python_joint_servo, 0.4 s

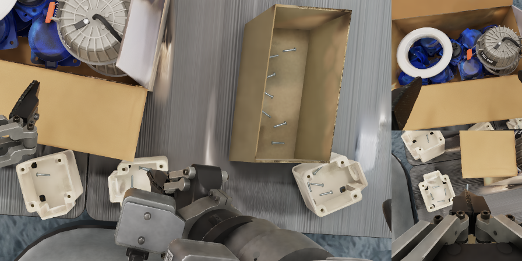R joints -12 66 -96 94 53 -24 24, 224 50 170, 19 39 -90, 98 -14 15, 2. L joints 96 -65 -18 -110 -24 32 -12, 311 208 250, 57 -9 -81, -14 -99 1, 100. Camera 299 39 724, -5 -5 -100, 11 -99 4
right.servo_j([-0.207, 1.150, -1.679, 1.641, 0.930, -0.421, 0.423])
right.gripper.move(0.002)
left.servo_j([1.668, -1.143, -0.308, -1.922, -0.421, 0.555, -0.210])
left.gripper.move(0.100)

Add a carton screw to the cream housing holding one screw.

right.servo_j([-0.353, 1.411, -1.677, 1.326, 0.908, -0.340, 0.326])
right.gripper.move(0.000)
